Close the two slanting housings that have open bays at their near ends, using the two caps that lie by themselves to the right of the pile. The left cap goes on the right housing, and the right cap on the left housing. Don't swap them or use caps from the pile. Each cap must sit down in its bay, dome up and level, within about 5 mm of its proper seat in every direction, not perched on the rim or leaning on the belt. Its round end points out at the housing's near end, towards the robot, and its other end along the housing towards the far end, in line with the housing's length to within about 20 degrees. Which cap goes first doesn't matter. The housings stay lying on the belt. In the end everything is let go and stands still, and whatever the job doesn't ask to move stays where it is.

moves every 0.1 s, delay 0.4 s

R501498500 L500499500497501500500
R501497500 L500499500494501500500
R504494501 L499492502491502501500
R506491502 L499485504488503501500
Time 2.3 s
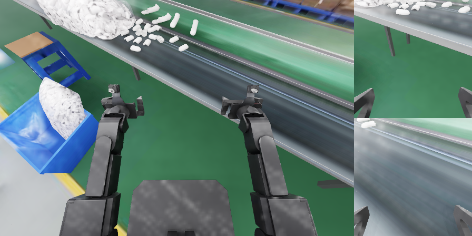C561 R562613339497537593600499504099e577610219 L451612337500536593600500500099e441610217

R510485503 L499480505488504501492
R515478505 L500481506487504502492
R519471506503500499500 L500484505486504502492
R520469506503500499500 L502484505487504501500
R522466506503500498500 L501485505487504501495
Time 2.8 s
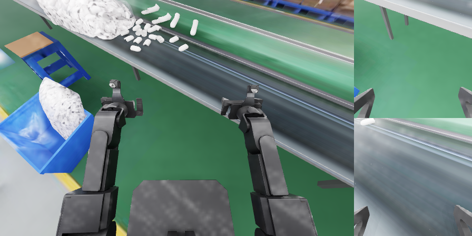C561 R562614338496540592600500504099e577610219 L451614336501555583600501498098e439610222

R523465506503500498500 L502487504486505501500
R525462507503500498500 L503488505485504502495
R525461507503500498500 L504491504484504502500
R525461507503500498500 L506495504484504501494e412443552
R525462506503500499500 L499497503483505506500
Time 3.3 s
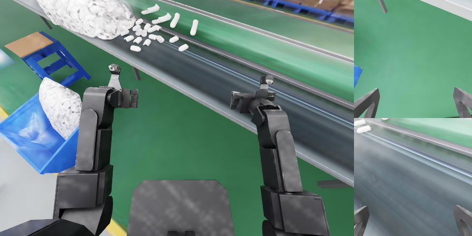C561 R570605340496540592600501504099e583609222 L450610336504577563600502491086e432606237

R525462505503500499500 L491499501482506511494
R525462505503500498500 L501498501482506508500
R524462505503500498500 L519499501489502504495e492449546
R524463505503500498500 L524498502496498504500
R520469504503500498500 L534500498498498501495
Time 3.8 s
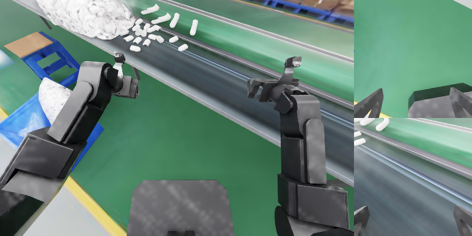C561 R581591343496540592600502504099e591606229 L452605337507592538599498485078e407587258

R516474503502500498500 L543502496499499499500
R511479502 L543499497500500499500
R511480503 L540499498500499500500e526487529
R511481502 L537498499e526487527
R510485502 L534498498500501500500
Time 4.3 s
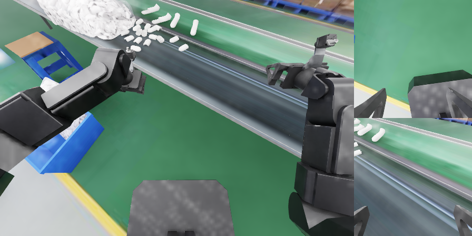C561 R591579345496539592600501504099e600601235 L461604337502597525599501488070e402565278

R508488501 L525501498
R506490501 L518503499499499500500
R506491501 L514501501e513485516
R505491501 L515499501500499500500e512481517
R505491501 L511497502
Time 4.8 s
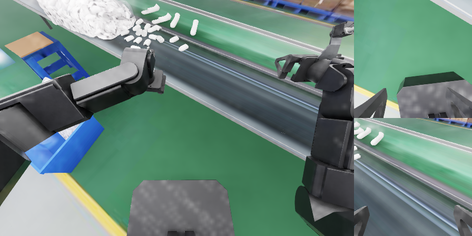C561 R595573346496538592600501504099e603599237 L478603336502597525599500490069e413561290

R505492501 L512500500
R505493501 L511502498
R505493501 L510502499499499500500e510487511
R504493501 L510501500e510483512
R504493501 L508496504
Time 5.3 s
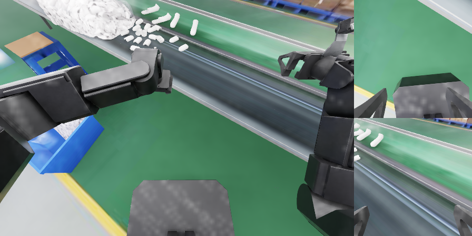C561 R596571346496538592600501504099e604598238 L483603336502597525600500492069e417556296

R504493501 L507499501
R504495501 L504502499
R504495501 L502502500
R504496501 L502502500
R504496501 L502502500
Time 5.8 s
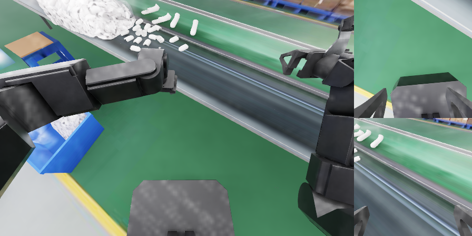C561 R597570347496538592600500504099e605598239 L487603336502597525600500493069e420553299

R503497500 L502502500
L503501499
L502501499
hold
hold
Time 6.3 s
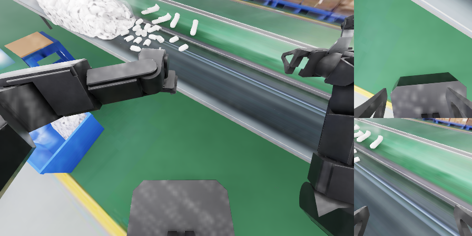C561 R597569347496538593600500504099e605597239 L487603336502597525600500493069e421553299

B503504497
B506508494
B508512493
B511516491
B512517490
B513517490
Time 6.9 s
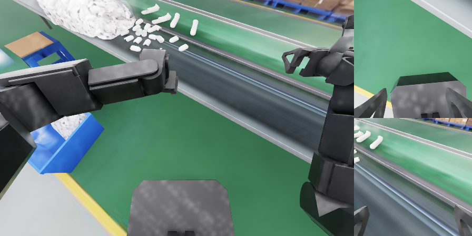C561 R598568347496537593600500504099e605597239 L487604336502597524600500493069e421553299

B513517490
B513517490
B512517490
B512517490
B512517490
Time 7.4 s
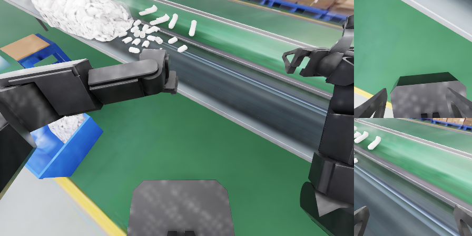C561 R598568347496537593600500504099e606597239 L487604336502597524600500493069e421553299

B513517490
B513517490
B513517490
B513517490
B512517490
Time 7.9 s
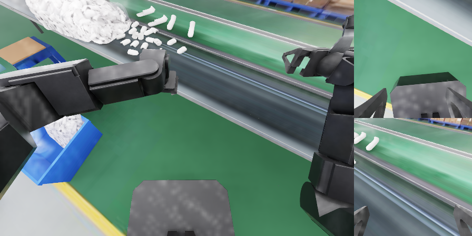C561 R598568347496537593600500504099e606597239 L487604336502597524600500493069e421553299

B512517490
B512517490
B512517490
B513517490
B513517490
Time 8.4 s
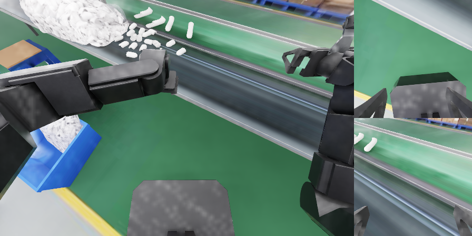C561 R598568347496537593600500504099e606597239 L487604336502597524600500493069e421553299

B513517490
B513517490
B512518490
B512518490
B512518490
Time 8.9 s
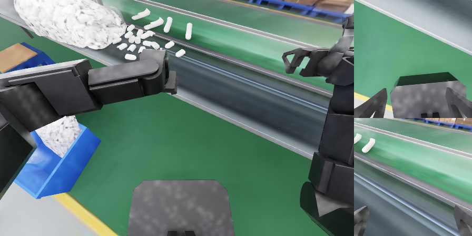C561 R598568347496537593600500504099e606597239 L487604336502597524600500493069e421553299

B512517490
B512517490
B513517490
B513517490
B513517491
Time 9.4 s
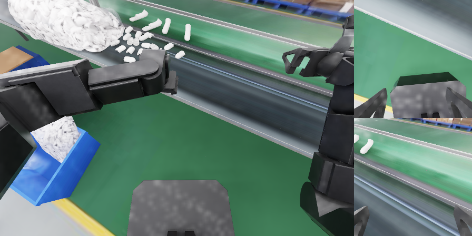C561 R598568347496537593600500504099e606597239 L487604336502597524600500493069e421553299

B512517491
B512517490
B512517490
B512517490
B513517490
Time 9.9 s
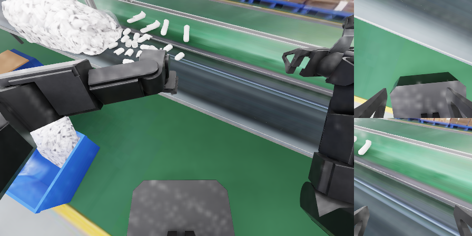C561 R598568347496537593600500504099e606597239 L487604336502597524600500493069e421553299

B513517490
B513517490
B512518490
B512518490
B512518490
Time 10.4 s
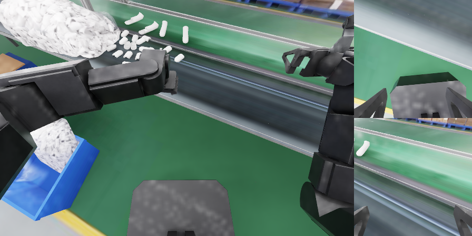C561 R598568347496537593600500504099e606597239 L487604336502597524600500493069e421553299

B512517490
B512517490
B512517490
B512517490
B513517490
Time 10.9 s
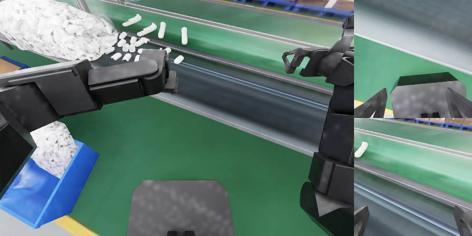C561 R598568347496537593600500504099e606597239 L487604336502597524600500493069e421553299

B513517490
B513517490
B512517490
B512517490
B512517490
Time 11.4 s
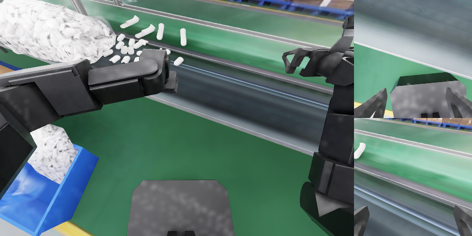C561 R598568347496537593600500504099e606597239 L487604336502597524600500493069e421553299

B512518490
B512518490
B512518490
B512517490
B512517490
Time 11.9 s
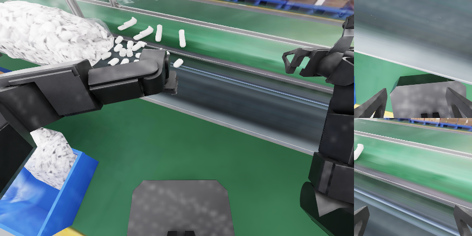C561 R598568347496537593600500504099e606597239 L487604336502597524600500493069e421553299

B512517490
B512517490
B512517490
B513517491
B513517490
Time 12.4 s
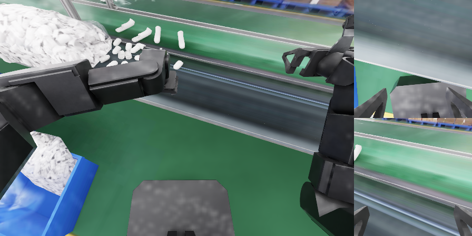C561 R598568347496537593600500504099e606597239 L487604336502597524600500493069e421553299

B513518490
B512518490
B512518490
B512518490
B512517490
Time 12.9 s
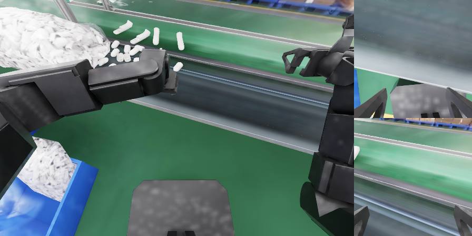C561 R598568347496537593600500504099e606597239 L487604336502597524600500493069e421553299

B512517490
B512517490
B512517490
B512517490
B512517490
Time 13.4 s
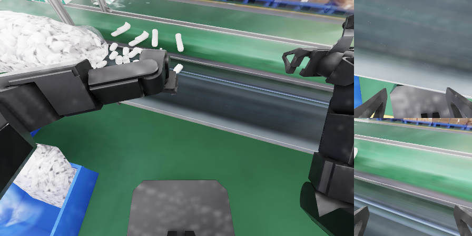C561 R598568347496537593600500504099e606597239 L487604336502597524600500493069e421553299

B512518490
B512518490
B512518490
B512518490
B512517490
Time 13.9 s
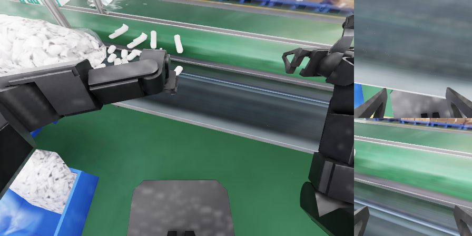C561 R598568347496537593600500504099e606597239 L487604336502597524600500493069e421553299

B512517490
B512517490
B512517490
B512517490
B512517490
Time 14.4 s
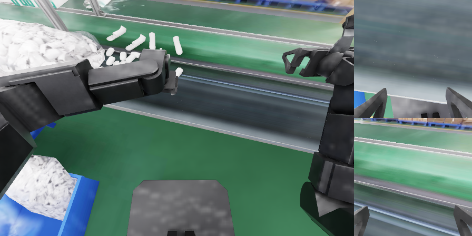C561 R598568347496537593600500504099e606597239 L487604336502597524600500493069e421553299

B512517490
B512518490
B512518490
B512518490
B512518490
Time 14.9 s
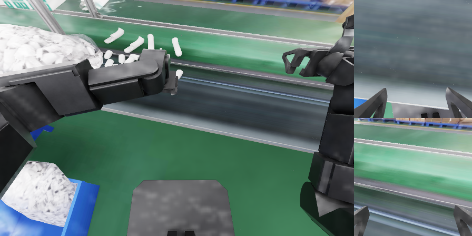C561 R598568347496537593600500504099e606597239 L487604336502597524600500493069e421553299

B512517490
B512517490
B512517490
B512517490
B512517490
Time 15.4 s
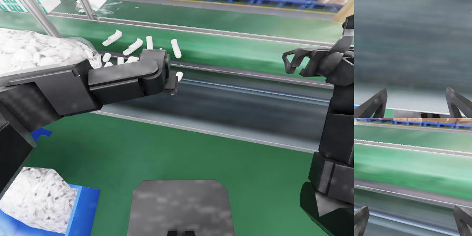C561 R598568347496537593600500504099e606597239 L487604336502597524600500493069e421553299

B512518491
B512518491
B512518490
B512518490
B512517490
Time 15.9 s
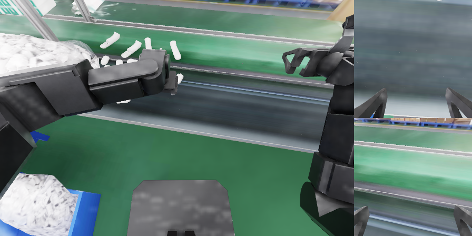C561 R598568347496537593600500504099e606597239 L487604336502597524600500493069e421553299

B512517490
B512517490
B512517490
B512517490
B512518490
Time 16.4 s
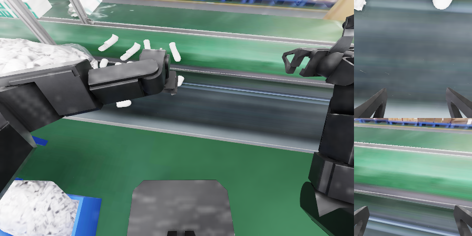C561 R598568347496537593600500504099e606597239 L487604336502597524600500493069e421553299

B512518490
B511518490
B511518490
B511517490
B512517490
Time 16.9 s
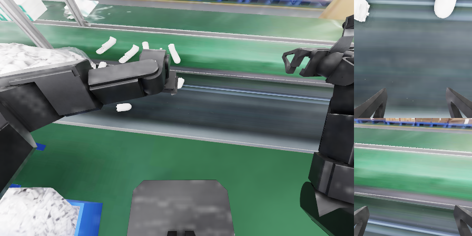C561 R598568347496537593600500504099e606597239 L487604336502597524600500493069e421553299

B512517490
B512517490
B512518490
B512518490
B512518490
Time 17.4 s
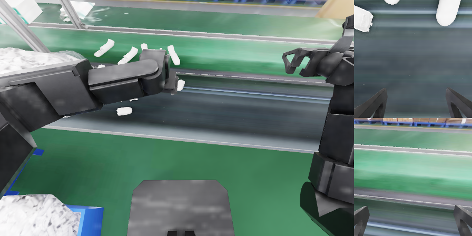C561 R598568347496537593600500504099e606597239 L487604336502597524600500493069e421553299

B512518490
B512517490
B512517490
B511517490
B511517490
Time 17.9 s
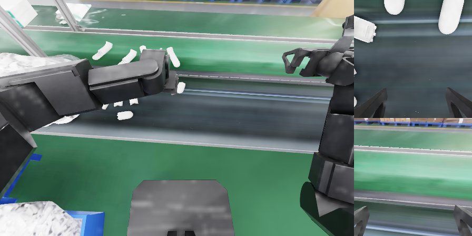C561 R598568347496537593600500504099e606597239 L487604336502597524600500493069e421553299

B511518490
B512518490
B512518490
B512518490
B512517490
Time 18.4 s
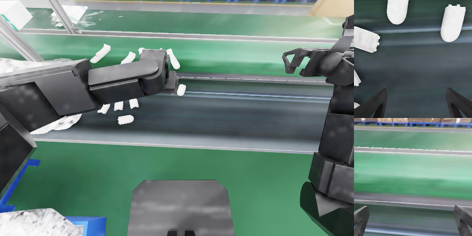C561 R598568347496537593600500504099e606597239 L487604336502597524600500493069e421553299

B512517490
B511517490
B511517490
B511518490
B512518490
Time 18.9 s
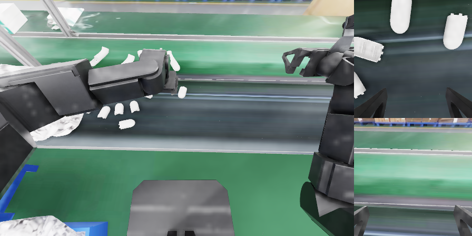C561 R598568347496537593600500504099e606597239 L487604336502597524600500493069e421553299

B512518490
B512518490
B512517490
B511517490
B511517490
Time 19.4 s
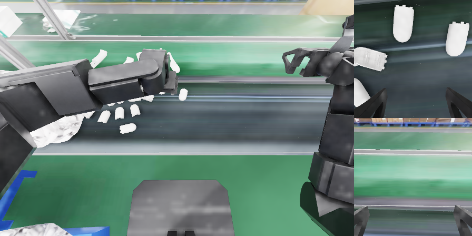C561 R598568347496537593600500504099e606597239 L487604336502597524600500493069e421553299

B511517490
B511518490
B512518490
B512518490
B512518490
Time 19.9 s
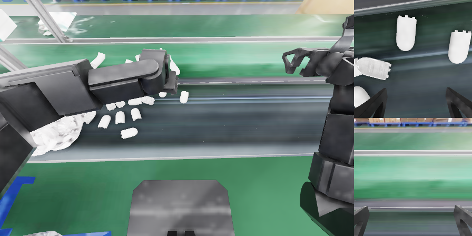C561 R598568347496537593600500504099e606597239 L487604336502597524600500493069e421553299

B512517490
B511517490
B511517490
B511517490
B511518490
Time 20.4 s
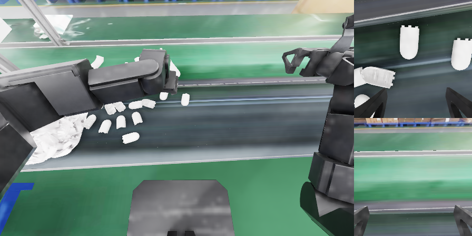C561 R598568347496537593600500504099e606597239 L487604336502597524600500493069e421553299

B512518491
B512518491
B512518490
B512517490
B511517490
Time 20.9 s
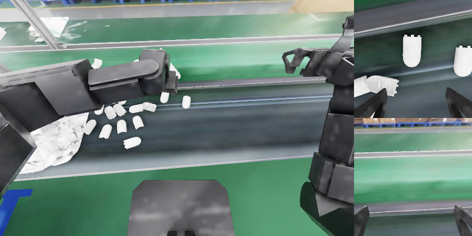C561 R598568347496537593600500504099e606597239 L487604336502597524600500493069e421553299

B511517490
B511517490
B508514493
B505510496
B503506498
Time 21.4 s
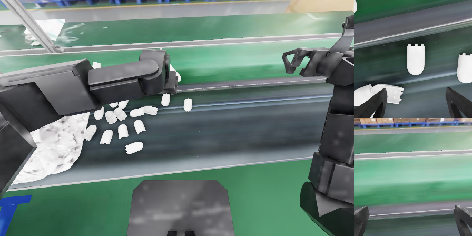C561 R598568347496537593600500504099e606597239 L487604336502597524600500493069e421553299

hold
hold
hold
hold
L501503501
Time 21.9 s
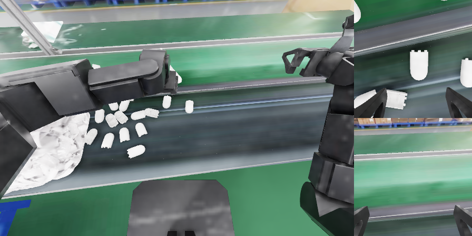C561 R598568347496537593600500504099e606597239 L487604336502597524600500493069e421553299

L502506502
L504514505
L506521505e508505501
L505521502e508503502
L501514505
L501513503
L502513501
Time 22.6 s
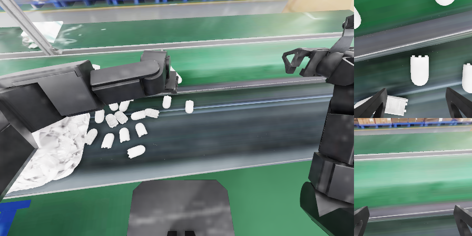C561 R598568347496537593600500504099e606597239 L488606338502597525600500493069e422554299

L503513498
L502512499
L502509499
L502509498
L502509498e503502500
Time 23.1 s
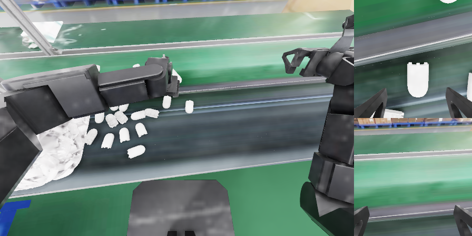C561 R598568347496537593600500504099e606597239 L489612339501597525600500493069e424556299

L502508499
L501505499
L501503499
L502503498
L502503498
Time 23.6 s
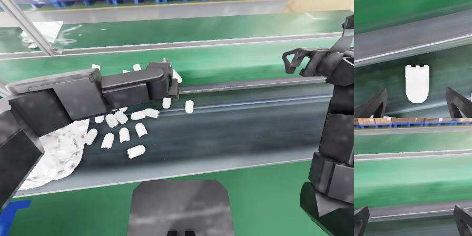C561 R598568347496537593600500504099e606597239 L489616340502597525600500493069e425557299

L502503498
L501503498
L500502498
hold
hold
hold
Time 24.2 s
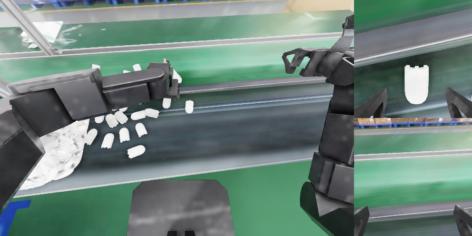C561 R598568347496537593600500504099e606597239 L489616340502597524600500493069e425558299

hold
L500504500500500500495
L500508501501500500495
L500511500500500500490
L500509500500500500490
L501506502500499500494
L501504502
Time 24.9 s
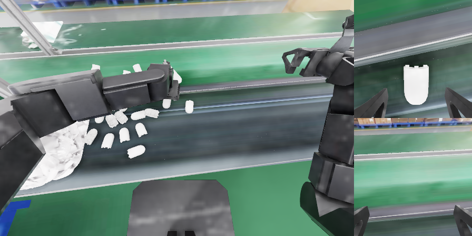C561 R598568347496537593600500504099e606597239 L489618339502597525600500493066e425558298

L501504502
L501505502
L500504502
L501502501501500499495
L501502501500500500495
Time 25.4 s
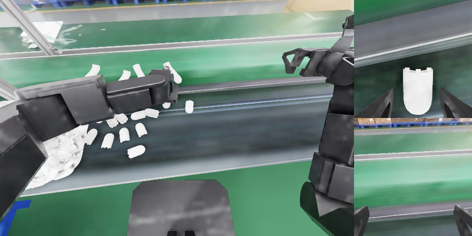C561 R598568347496537593600500504099e606597239 L489622339501597524600501493055e426561297

L500502500500499500490
L498501501500499500490
L498501501500499500490
L497501500500499500490
L498501500500499500490
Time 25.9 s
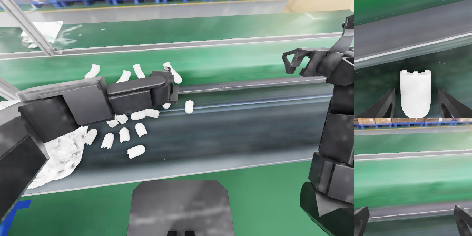C561 R598568347496537593600500504099e606597239 L490623339502597525600500492049e426562297

L499501499499500500490
L500501499499500500490
L500501500500500500495
L499501500500500500495
L499501499500500500495
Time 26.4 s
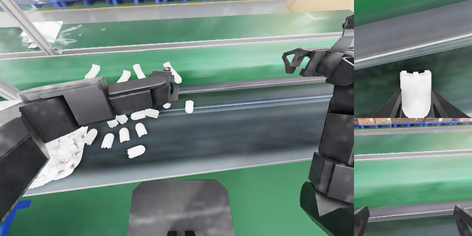C561 R598568347496537593600500504099e606597239 L490623339502597525600500492032e426562297

L500501499500500500505
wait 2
L499497499
L497494500
L494482501
L491471502
L480460508
L476454512504503499500
L470465510503505499500
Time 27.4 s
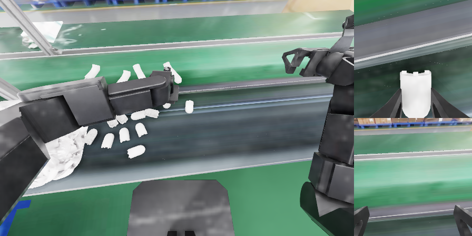C561 R598568347496537593600500504099e606597239 L490623339501597524600500493032e425561297

L467477509502506499500
L467483507501505499500
L467482510502504499500
L467481511502505499500
L466482512502505499500
